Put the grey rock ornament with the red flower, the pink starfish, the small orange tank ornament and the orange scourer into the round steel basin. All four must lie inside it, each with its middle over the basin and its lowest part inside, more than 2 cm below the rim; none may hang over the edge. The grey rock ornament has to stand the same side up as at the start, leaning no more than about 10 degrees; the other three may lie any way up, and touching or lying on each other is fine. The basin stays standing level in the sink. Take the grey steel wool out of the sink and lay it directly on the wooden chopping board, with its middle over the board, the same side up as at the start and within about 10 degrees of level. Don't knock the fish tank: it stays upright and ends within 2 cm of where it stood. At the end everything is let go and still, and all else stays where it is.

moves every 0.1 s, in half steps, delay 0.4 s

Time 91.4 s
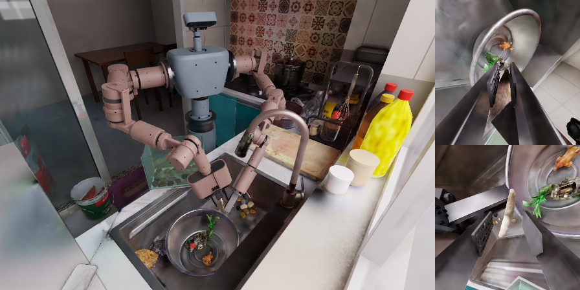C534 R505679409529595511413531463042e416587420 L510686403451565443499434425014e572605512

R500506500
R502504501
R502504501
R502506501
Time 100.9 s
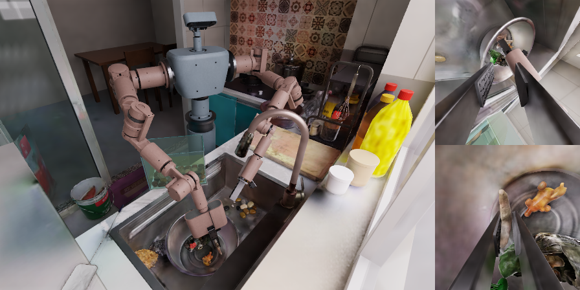C534 R500716383527595481409518462013e423604425 L516677411449565444499434425030e586590513

R500500500500500500506
hold
hold
hold
R497490501
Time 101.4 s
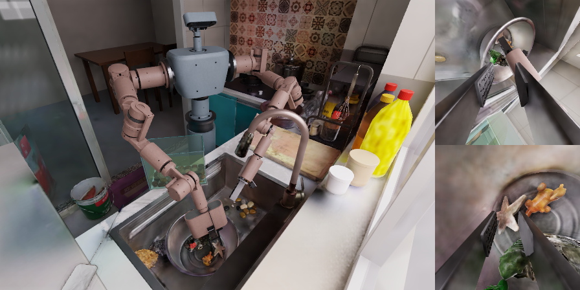C534 R500716382527594481409518462030e423604425 L516677411449565444499434425030e586590513

R495478502
R493472501
R493470501
R493470501
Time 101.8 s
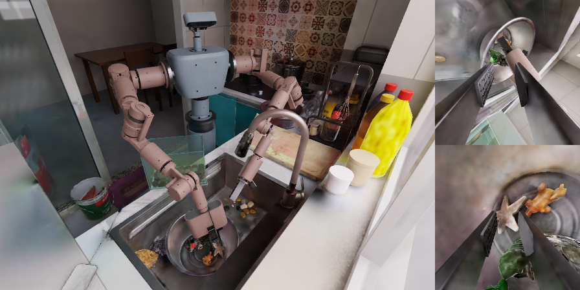C534 R500715383527594481409518462030e422602424 L516677411449565444499434425030e586590513

R494470499
R494474499
R496486498
R498496499
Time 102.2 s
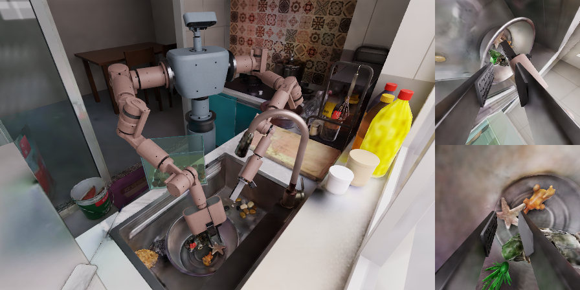C534 R499709383527594481409518462030e420598423 L516677411449565444499434425030e586590513

hold
hold
hold
hold
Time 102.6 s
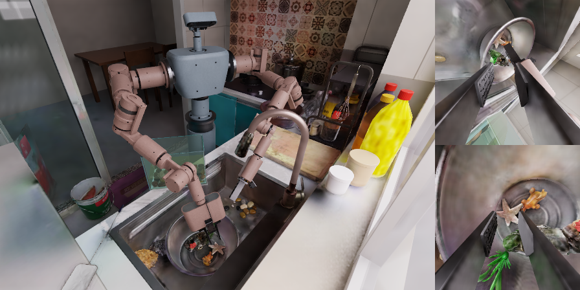C534 R498707383527594481409518462030e418595422 L516677411449565444499434425030e586590513

R497498496502502501500e502500501
R492492489502512501500e500496500
R484482480504524502500e498492499
R476472473505530503500e496488498
R467464464506540501500e493482496
R461458458504548500500e491480495
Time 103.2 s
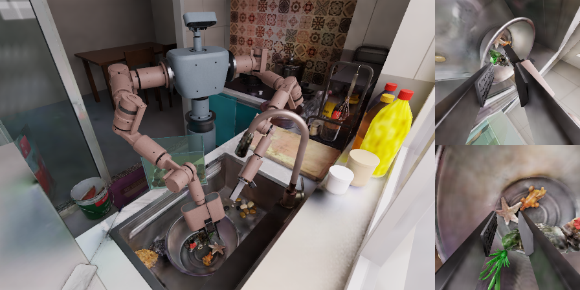C534 R497706383525595481407518468030e418594421 L516677411449565444499434425030e586590513

R455452457504552502500e493478496
R450448457504556502500e495478497
R449446459504558502500e495478497
R448446462504558502500e495478497
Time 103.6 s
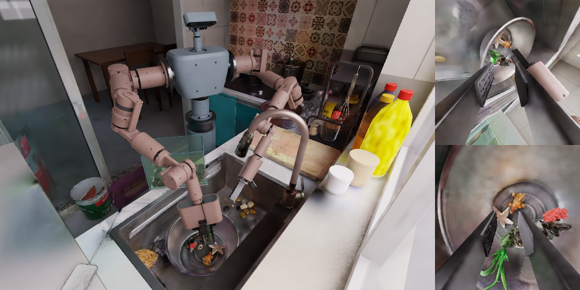C534 R490700376518596478402518497030e417591421 L516677411449565444499434425030e586590513

R449446468502556501500e492478498
R452448472500552500500e490478497
R458454477500546500500e490480497
R464462483500538500500e492484498
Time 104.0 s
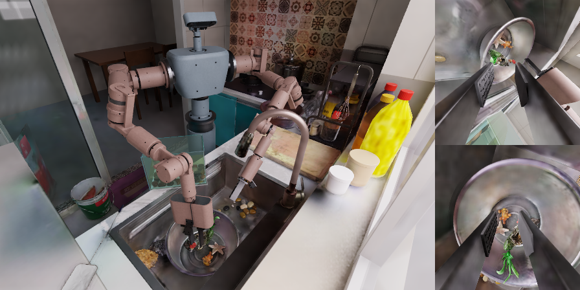C534 R479689368506597476410516540030e416587420 L516677411449565444499434425030e586590513

R472472489498528499500e492486498
R483484493498516499500e492490498
R493492496e498498499
hold
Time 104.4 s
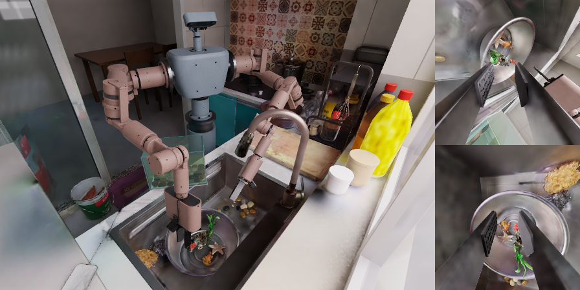C534 R469679362497597475432516571030e415583420 L516677411449565444499434425030e586590513

hold
hold
hold
R482520504504508502500e498512499
